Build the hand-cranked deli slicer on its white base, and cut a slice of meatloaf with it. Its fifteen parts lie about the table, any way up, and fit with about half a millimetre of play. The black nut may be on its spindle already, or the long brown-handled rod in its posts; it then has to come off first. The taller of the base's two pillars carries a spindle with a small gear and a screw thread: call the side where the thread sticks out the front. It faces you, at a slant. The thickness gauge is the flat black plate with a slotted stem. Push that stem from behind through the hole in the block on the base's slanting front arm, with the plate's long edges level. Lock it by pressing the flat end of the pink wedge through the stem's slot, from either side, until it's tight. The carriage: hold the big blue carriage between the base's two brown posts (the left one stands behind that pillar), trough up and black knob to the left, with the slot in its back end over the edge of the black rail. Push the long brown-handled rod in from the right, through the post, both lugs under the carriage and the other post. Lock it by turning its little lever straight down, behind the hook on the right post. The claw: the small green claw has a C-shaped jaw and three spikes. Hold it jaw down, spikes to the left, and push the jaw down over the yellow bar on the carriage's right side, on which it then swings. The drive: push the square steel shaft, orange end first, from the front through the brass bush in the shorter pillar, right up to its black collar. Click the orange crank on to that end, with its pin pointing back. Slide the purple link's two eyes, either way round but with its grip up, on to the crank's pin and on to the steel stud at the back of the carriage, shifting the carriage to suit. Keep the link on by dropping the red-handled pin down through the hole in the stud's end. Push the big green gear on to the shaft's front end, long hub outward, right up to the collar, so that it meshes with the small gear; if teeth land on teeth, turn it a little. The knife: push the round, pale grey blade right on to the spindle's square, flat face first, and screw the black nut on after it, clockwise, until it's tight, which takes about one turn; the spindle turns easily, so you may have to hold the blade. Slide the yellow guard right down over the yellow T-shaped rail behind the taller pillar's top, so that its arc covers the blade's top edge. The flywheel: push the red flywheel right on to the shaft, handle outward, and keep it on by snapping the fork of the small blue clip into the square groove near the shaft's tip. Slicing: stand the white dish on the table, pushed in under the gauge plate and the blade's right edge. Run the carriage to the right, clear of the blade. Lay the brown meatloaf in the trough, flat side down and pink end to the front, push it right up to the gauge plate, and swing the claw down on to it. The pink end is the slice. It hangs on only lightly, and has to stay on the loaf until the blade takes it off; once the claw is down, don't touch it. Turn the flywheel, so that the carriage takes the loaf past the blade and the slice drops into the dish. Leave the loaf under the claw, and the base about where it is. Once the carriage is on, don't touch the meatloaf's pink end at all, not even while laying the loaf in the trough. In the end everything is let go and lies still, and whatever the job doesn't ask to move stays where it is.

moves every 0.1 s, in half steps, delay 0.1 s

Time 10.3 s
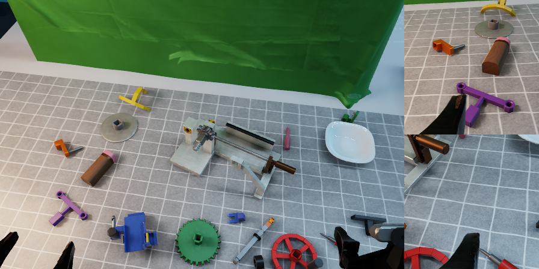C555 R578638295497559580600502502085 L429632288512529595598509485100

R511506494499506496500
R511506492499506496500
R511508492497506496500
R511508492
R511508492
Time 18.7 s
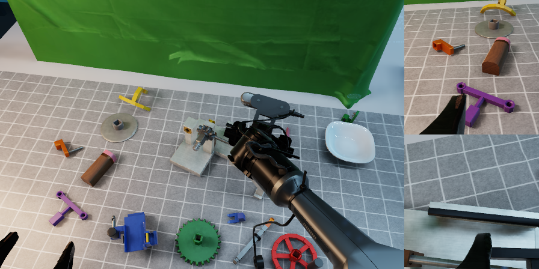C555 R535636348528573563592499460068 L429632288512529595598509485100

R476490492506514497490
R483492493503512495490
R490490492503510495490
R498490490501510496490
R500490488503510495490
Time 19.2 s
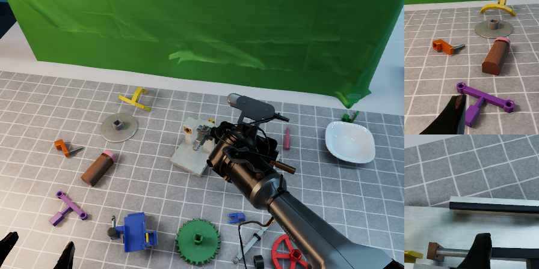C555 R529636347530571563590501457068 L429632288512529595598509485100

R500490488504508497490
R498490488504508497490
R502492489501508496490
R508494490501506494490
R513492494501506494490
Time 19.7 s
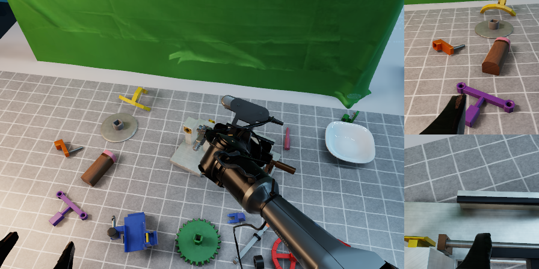C555 R526636346530571564590502456068 L429632288512529595598509485100

R515492495501506496490
R515492495501506496490
R515494495499506496490
R515494495499506496490
R515494495501506496490
R515494495501506496490
R515494495499506496490
R515494495499506496490
R515494495499506494490
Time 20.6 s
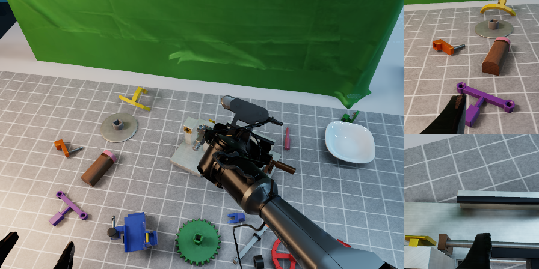C555 R526636346531570564589502455068 L429632288512529595598509485100

R513494496499506496490
R513494496499506496490
R513492496501506496490
R513492496501506496490
R513492496501506496490
R513492496499504496490
R513494496499504496490
R513492496501504496490
R513492496501506496490
R513492496499506496490
R515492495499506496490
R513492496501504496490
R513492496501506496490
R513492496499506496490
R511494492499504496490
R505498485
R501500482498504498490
R503498483
R508492488
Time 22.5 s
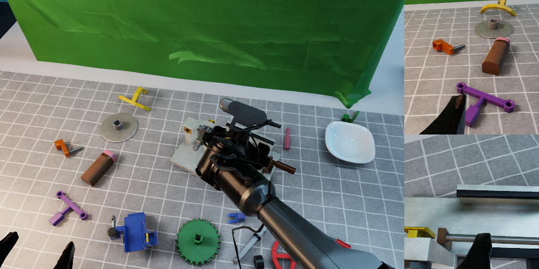C555 R525637345531571563590501456068 L429632288512529595598509485100

R512492490
R513492492
R513492492
R513492492
R513492492
R513492492
R511492492
R509494494
R506496497
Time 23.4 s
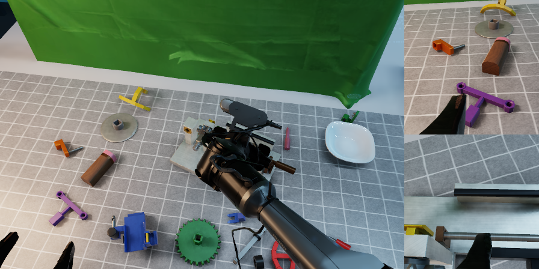C555 R526636344532571563589501454068 L429632288512529595598509485100

R504498497
hold
hold
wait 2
R499498494
R496500490
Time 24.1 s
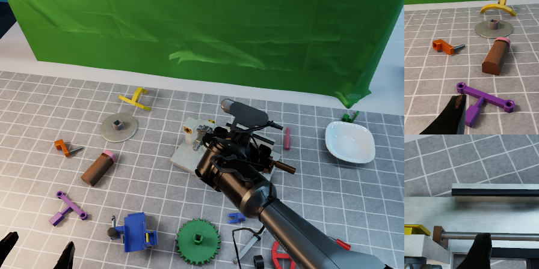C555 R526636343532571562588500453068 L429632288512529595598509485100

R496500489
R494500489
R494498487
R492498487
R489500486
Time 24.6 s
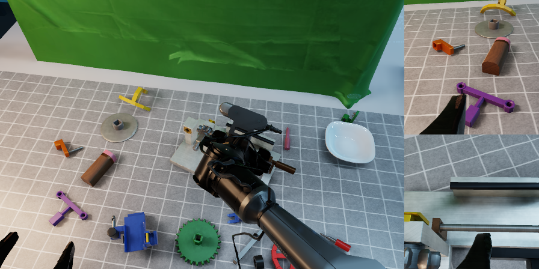C555 R525636341533571562588500453068 L429632288512529595598509485100

R491500485
R492500487
R492500487
R492500487
R492500487
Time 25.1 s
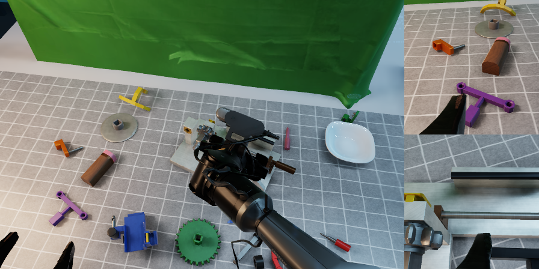C555 R523636337533571562588500453068 L429632288512529595598509485100

R492500487
R491500485
R492500487
R494500491
R497500494
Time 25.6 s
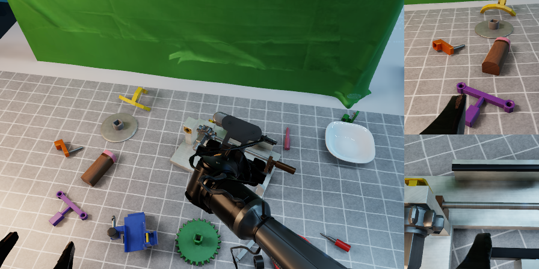C555 R522636335533571563589500453068 L429632288512529595598509485100

R495500497
R495500497
R495500497
R495500497
R495500495
R495500497
R497500496
R497500496
R495500497
R495500497
R497500496
R497500496
R495500497
R495500497
R495500497
R497500496
R497500496
R497500496
R497500496
R497500496
R497500496
R497500496
R500500500
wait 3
R500500500500500500514
R500500500500500500509
R500500500500500500507
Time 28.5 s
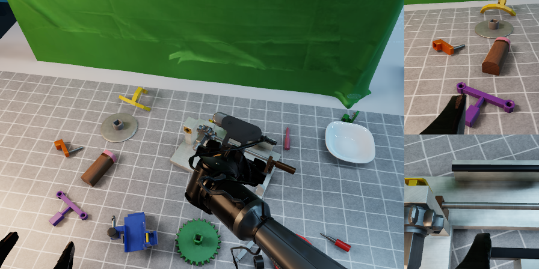C555 R522636335533570563589500454073 L429632288512529595598509485100

R505502505
R500484488
R491464469
R524442475488498500500
R561428491478492500500
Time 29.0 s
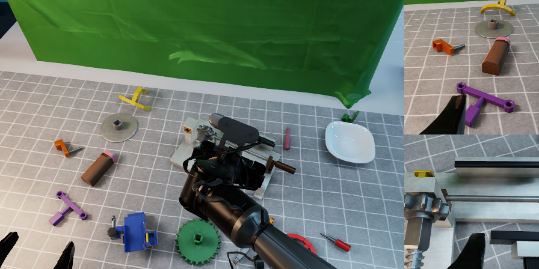C555 R520630330532571562589500454077 L429632288512529595598509485100

R591426510472484501500
R605428522472478503500
R590468537476474504500
R572504550480474503500
R552526552487478504500
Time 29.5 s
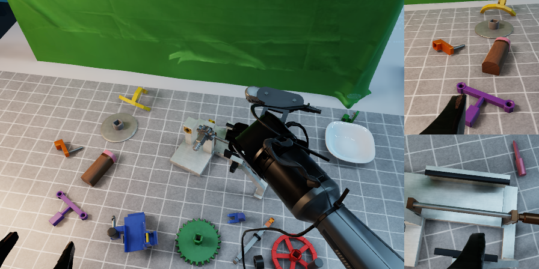C555 R538620333524583550593494465077 L429632288512529595598509485100

R541544558490482504500
R535556563495484505500
R534560565497488505500
R538562564499490504500
R542562566499490506500
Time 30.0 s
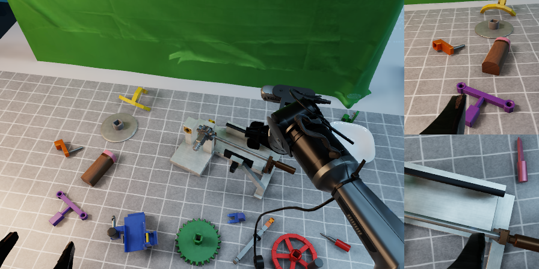C555 R545630339518588544596493474077 L429632288512529595598509485100

R544558563501490506500
R533538549503494506500
R530530544505496503500
R528526542507496503500
R530528544507496503500
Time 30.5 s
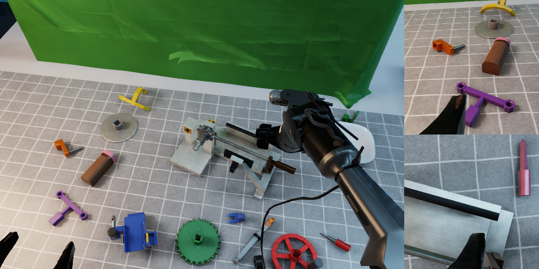C555 R551641346514590541597495478077 L429632288512529595598509485100

R529526540507496503500
R527520536507498503500
R520516533507498503500
R516514532507498503500
R515514530506498501500
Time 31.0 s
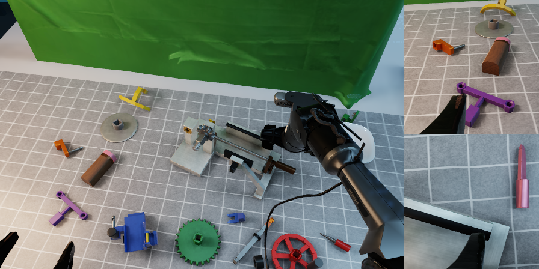C555 R554646349512591540598497479077 L429632288512529595598509485100

R515514530506498501500
R516514532508500501500
R517514529508500501500
R517514527506500501500
R517514526
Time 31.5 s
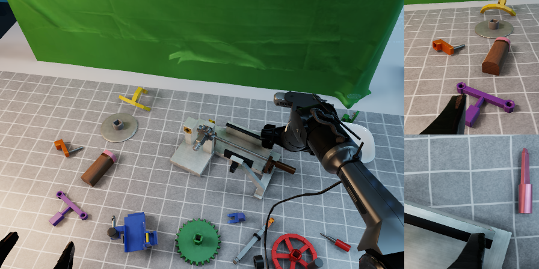C555 R554647350511590541598497480076 L429632288512529595598509485100

R519514525
R518514523
R518514519
R517514517
R515514518
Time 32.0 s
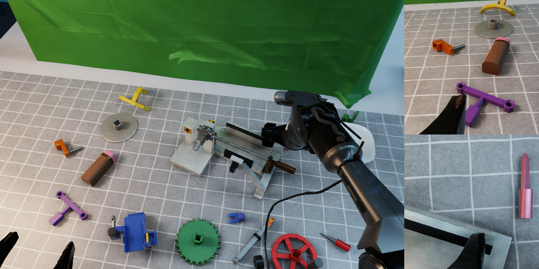C555 R554646351510590542598498480076 L429632288512529595598509485100

R515514518
R515514518
R515514518
R515514518
R514514512
R512514510
R512514508
R512514508
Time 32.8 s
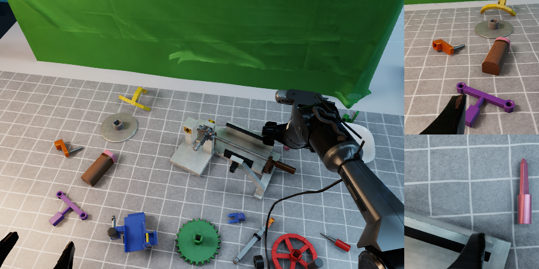C555 R555646352510590543598498480076 L429632288512529595598509485100

R512514508
R512514508
R511514506
R511514506
R509514507
R507514505
R507514503
R507514503
R507514503
R507514503
R507514503
R507514503
R507514503
R507514503
R507514503
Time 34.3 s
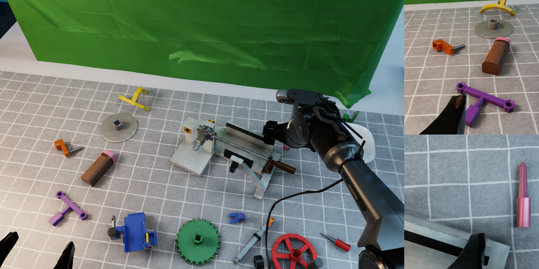C555 R555647353510589544598499480076 L429632288512529595598509485100

R506512501
R506512501
R506512501
R506512499
R506512499
R506512499
R506512499
R506514499
R504512499
R499508496
R497506492
R495506493
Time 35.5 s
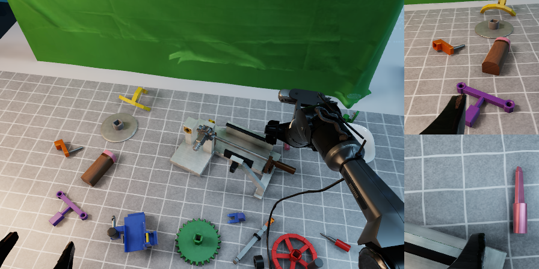C555 R557648354511589545598499479076 L429632288512529595598509485100

R495506493
R495504493
R495506493
R495506493
R495506493
R495506493
R495506493
R497504494
R497504494
R499504494
R499504494
R499504494
R499504494
R499504494
R499504494
R499504496
R500502498
R499502496
R499502496
R498504498
R500506500494500499460
R501508504489500498460
R501510504485500496462
R500494512490500500482
R497474519500500502493
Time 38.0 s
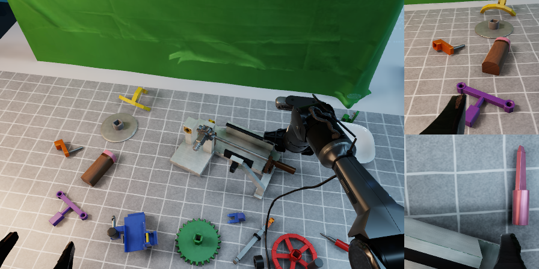C555 R558655352513594533598493480025 L429632288512529595598509485100

R495466517507500503500
R495466517511502502500
R495468517511502502500
R497468517511502502500
R497466517511502502500
